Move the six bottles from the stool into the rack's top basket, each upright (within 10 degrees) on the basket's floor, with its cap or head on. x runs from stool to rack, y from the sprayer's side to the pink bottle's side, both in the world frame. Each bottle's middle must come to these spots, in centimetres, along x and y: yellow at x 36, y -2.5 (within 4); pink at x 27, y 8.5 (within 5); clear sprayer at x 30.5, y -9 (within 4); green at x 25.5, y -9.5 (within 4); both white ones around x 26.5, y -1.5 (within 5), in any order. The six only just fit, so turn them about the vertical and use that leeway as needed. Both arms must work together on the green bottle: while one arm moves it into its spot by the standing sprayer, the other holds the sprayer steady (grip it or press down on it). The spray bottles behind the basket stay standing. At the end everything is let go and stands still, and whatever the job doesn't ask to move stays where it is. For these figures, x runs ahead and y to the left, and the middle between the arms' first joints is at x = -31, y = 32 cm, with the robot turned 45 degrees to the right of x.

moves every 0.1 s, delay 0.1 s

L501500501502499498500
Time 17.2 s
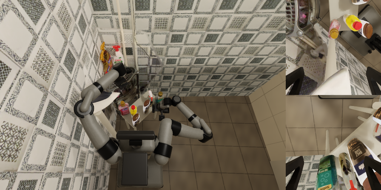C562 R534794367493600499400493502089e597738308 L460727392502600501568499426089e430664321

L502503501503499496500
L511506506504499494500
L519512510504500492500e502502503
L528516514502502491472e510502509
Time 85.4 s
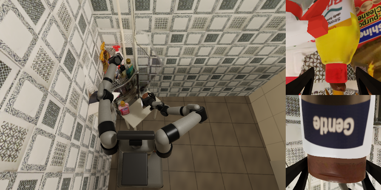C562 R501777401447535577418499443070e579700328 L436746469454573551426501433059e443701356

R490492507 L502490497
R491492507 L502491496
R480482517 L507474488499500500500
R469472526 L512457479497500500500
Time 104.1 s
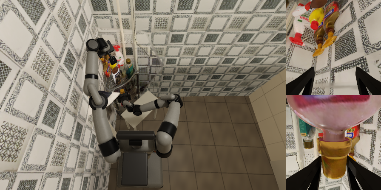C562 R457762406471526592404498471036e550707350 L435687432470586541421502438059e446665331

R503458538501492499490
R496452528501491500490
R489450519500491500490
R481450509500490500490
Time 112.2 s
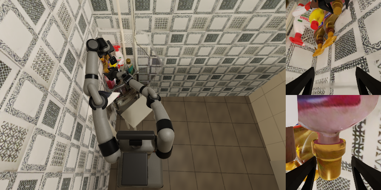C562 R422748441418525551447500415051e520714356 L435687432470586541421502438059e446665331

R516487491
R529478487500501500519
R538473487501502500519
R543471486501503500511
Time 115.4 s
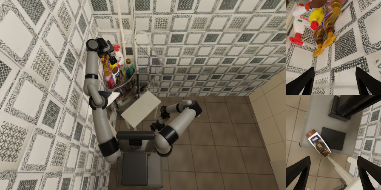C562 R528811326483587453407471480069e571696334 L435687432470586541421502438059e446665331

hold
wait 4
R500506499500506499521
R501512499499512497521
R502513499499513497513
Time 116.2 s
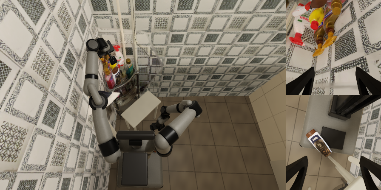C562 R527812325482587454405472484082e571696333 L435687432470586541421502438059e446665331

R503514500500511497500e519518490
R503515501500510498500e521520489
R501516498499511499500
R502516495499510498500
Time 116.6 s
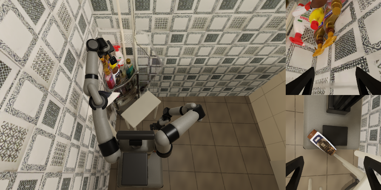C562 R527817325478587457403475499089e577701330 L435687432470586541421502438059e446665331

R501515500500510497500
R503516500500510497500e512516493
R504517500499511497500e513518491
R503517499499511498500
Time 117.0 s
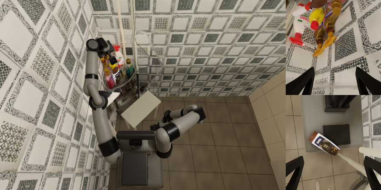C562 R528823325475588459403478512089e579706329 L435687432470586541421502438059e446665331

R502516498500510498500
R501516502500511498500
R502516501500511498500
R502516501500510498500
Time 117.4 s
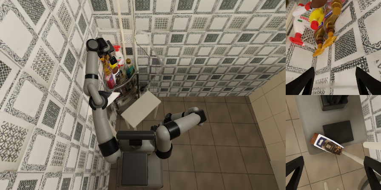C562 R528829323472588462405481525089e582711328 L435687432470586541421502438059e446665331

R502515501500510498500
R502515502500511497500e507514493
R501516503500511498500e507514493
R502516500500510498500
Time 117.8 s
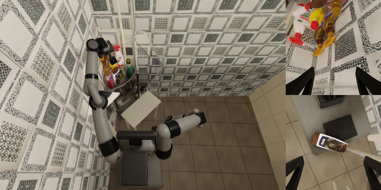C562 R528835324470589466409485538089e583715326 L435687432470586541421502438059e446665331

R501516497499510498500
R502516501500511498500
R502516502500511498500
R501515502501510498500
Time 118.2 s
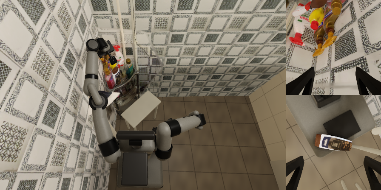C562 R528840322469590468414488550089e584720325 L435687432470586541421502438059e446665331

R501516502501510498500
R501516502500511498500
R502516503500511498500
R501515502501510498500
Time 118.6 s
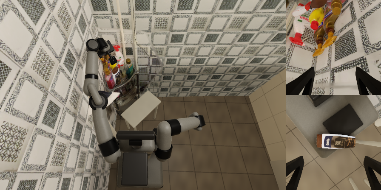C562 R529846322468591472422492562089e585725324 L435687432470586541421502438059e446665331

R501516502501510498500
R501516502500511498500
R501516503501511498500
R500515502501510498500
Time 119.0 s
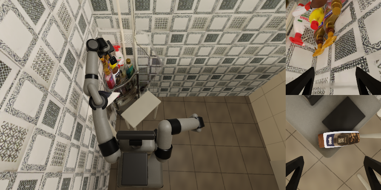C562 R529852322468592476431495572089e585729324 L435687432470586541421502438059e446665331

R500516501500510498500
R501517502500510498500
R501517502501510498500
R501516501501510498500
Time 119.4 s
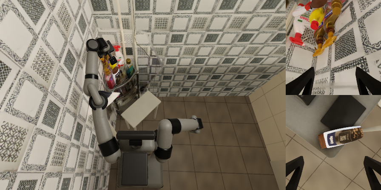C562 R529858321468593480441497581089e584734323 L435687432470586541421502438059e446665331

R500515501501510498500
R501516502501511498500
R501517502501511498500
R501516501500510498500
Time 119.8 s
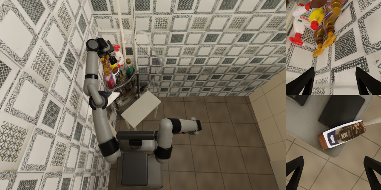C562 R530864321468594484453499588089e584739321 L435687432470586541421502438059e446665331

R500516501500510498500
R501516502501510498500
R501517501501510498500
R502516500500510498500
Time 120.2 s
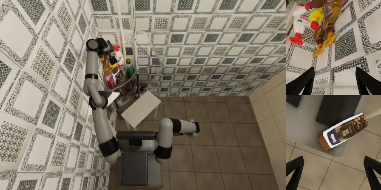C562 R530869321469594488465501594089e583745320 L435687432470586541421502438059e446665331

R501516501501510497500
R501516502501510497500
R501516501500510498500
R502516501501510498500
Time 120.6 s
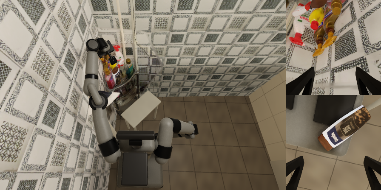C562 R530875320471595491478502598089e581750318 L435687432470586541421502438059e446665331

R503516501501510497500
R502516499500510497500
R501517500500510497500
R501516501501510497500
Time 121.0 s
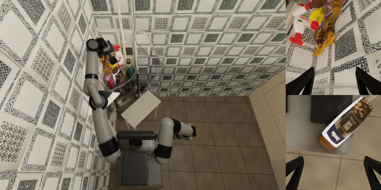C562 R531881320473596494492504600089e579755316 L435687432470586541421502438059e446665331

R501516500501510498500
R501516500501510498500
R503517500500510497500
R502516500500510497500
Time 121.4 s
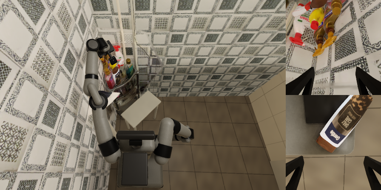C562 R531887320475597498505504600089e577761314 L435687432470586541421502438059e446665331

R501515500501510497500
R502516499501510497500
R502517499500511497500
R503516499500510497500
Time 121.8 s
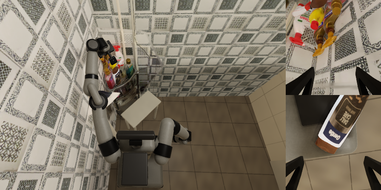C562 R531893320479598500519504598089e574766311 L435687432470586541421502438059e446665331

R502515499500510497500
R502516498500510497500
R502516499500510497500
R501515498500509497500
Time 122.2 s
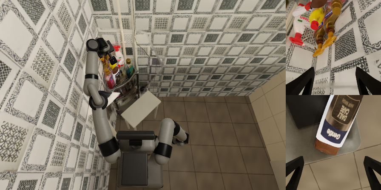C562 R532899320482598502533504594089e570771309 L435687432470586541421502438059e446665331

R501509499501506498500
R502509499501506498500
R504510500500508497500
R503511500500509497500
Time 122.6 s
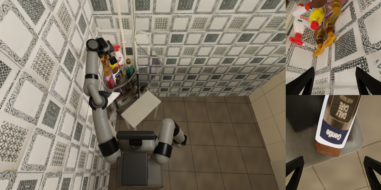C562 R532903319485599503541503591089e567774307 L435687432470586541421502438059e446665331

R500510499501508498500
R501509499501507498500
R502506498500505498500
R502506500500504498500
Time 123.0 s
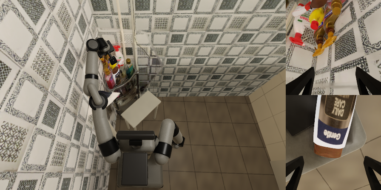C562 R532906319487599504550503587089e563777306 L435687432470586541421502438059e446665331

R503506501501505498500e496506492
R503506500501505498500e496507491
R502506496500504498500
R501506496499504498500
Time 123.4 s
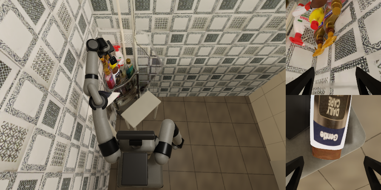C562 R532908319489599505556502583089e562779304 L435687432470586541421502438059e446665331

R502506500500505498500
R503506501501505498500
R504506499501504498500
R503506498500504498500
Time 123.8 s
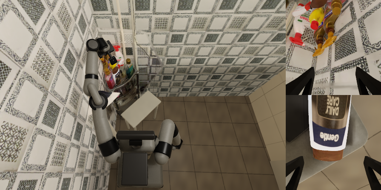C562 R532910319491599505560501580089e560780303 L435687432470586541421502438059e446665331

R502505500500504498500
R501505501501503499500
R502506499501503499500e495505493
R503505497e496505492
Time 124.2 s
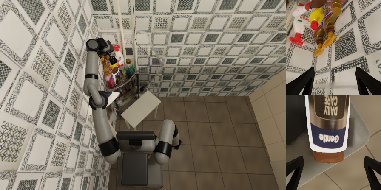C562 R532912319492599506564501577089e557782303 L435687432470586541421502438059e446665331

R502503496
R499501497
hold
hold
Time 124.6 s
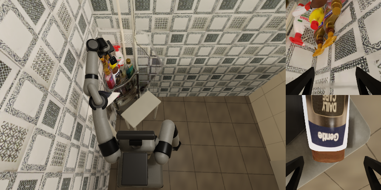C562 R533913318493600506565500576089e557783301 L435687432470586541421502438059e446665331

hold
R499505499
R497508498
R496507496
R495507494
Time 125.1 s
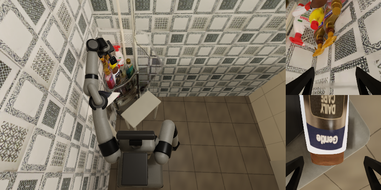C562 R532915319493600506565500576089e554784302 L435687432470586541421502438059e446665331

R497508496
R497508496499499499500
R496505496
R496505497
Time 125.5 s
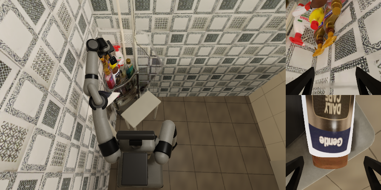C562 R531917318494600506564499576089e550785302 L435687432470586541421502438059e446665331

R498506497
R499506496
R497505496
R497504497
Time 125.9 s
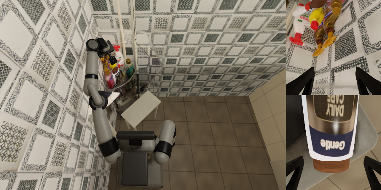C562 R531919318494600506564499577089e546786303 L435687432470586541421502438059e446665331

R499504497
R499505497
R499505496
R497505496
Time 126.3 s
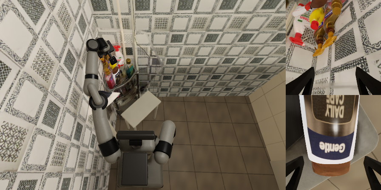C562 R531921318495600506564499576089e543787304 L435687432470586541421502438059e446665331

R497504495
R498504495
R498505496
R498505497
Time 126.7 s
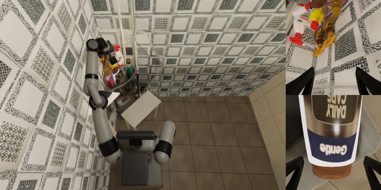C562 R531923317495600506564499576089e541789302 L435687432470586541421502438059e446665331

R495504498
R494503499
R496502499
R497501499
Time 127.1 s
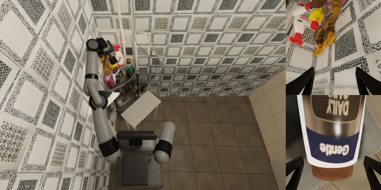C562 R531924317495600505564499576089e539790300 L435687432470586541421502438059e446665331

R498500500
hold
hold
hold
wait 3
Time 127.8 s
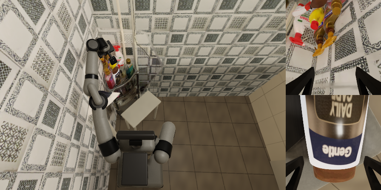C562 R530924316494600505564500577089e538790299 L435687432470586541421502438059e446665331

hold
R499502500
R499503500
R498503500
R494503498
R496502499
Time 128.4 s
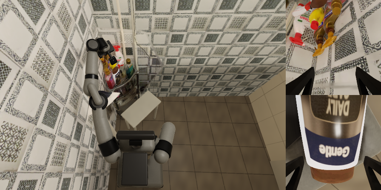C562 R531925317495600505564499577089e536791297 L435687432470586541421502438059e446665331

R497502500
R498502500
R498502500
R495501500
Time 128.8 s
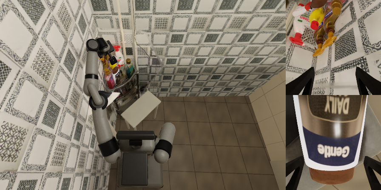C562 R531926317495600505564499576089e533792296 L435687432470586541421502438059e446665331

R497501500
R499500501500500501460
R500500500500500500460
R500500500500499500460
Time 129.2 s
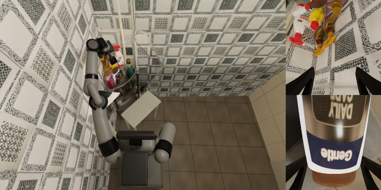C562 R530926317494600505564500577077e531792296 L435687432470586541421502438059e446665331

R500500500500500500460
R500500500500500500460
R501501500500500500460
hold
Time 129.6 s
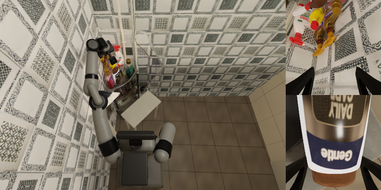C562 R530926317494600505564500577076e530792296 L435687432470586541421502438059e446665331

hold
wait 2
R500499500
R500500500
R499497500
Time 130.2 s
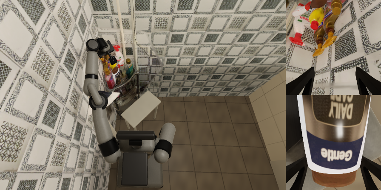C562 R530926317494600505564500577076e530792295 L435687432470586541421502438059e446665331

R500497497500501500490e502502470
R502497493501503500490e496502469
R504499487500504499490
R501501486499505500490
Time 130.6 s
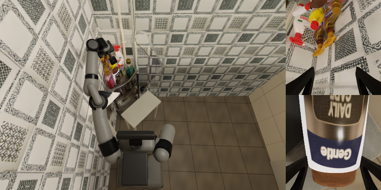C562 R529925317493600507566499575075e530792288 L435687432470586541421502438059e446665331

R502501485499505499490
R503501485499505499490
R503501485499506499490
R503501486499506499490
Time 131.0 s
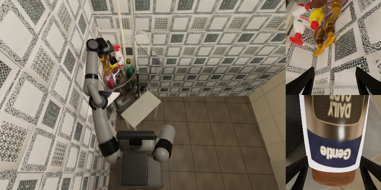C562 R529925313493600507570500571074e529792284 L435687432470586541421502438059e446665331

R503500487500507499490
R503500485500507499490
R504500484499507499490
R504501484499507499490
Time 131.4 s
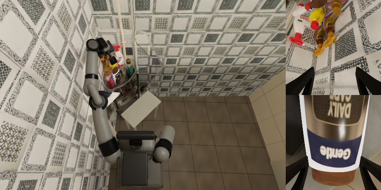C562 R530925309494600507576500565074e528792281 L435687432470586541421502438059e446665331

R503501485499507499490
R503500484500507499490
R503500482500507500490
R503501480499507500490
